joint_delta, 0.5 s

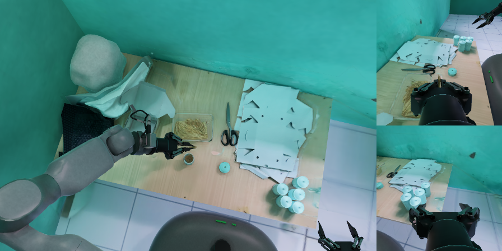R joints -111 77 72 136 14 -36 -42, 297 -332 111, 76 22 -60, 28 -96 -1, 97. L joints 111 23 -42 -103 -66 -13 33, 420 205 123, 24 -74 -63, -96 -29 -2, 6. Camera 257 170 1236, 21 6 -98, 26 -97 -1

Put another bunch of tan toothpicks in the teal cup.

L555442489510504407506496
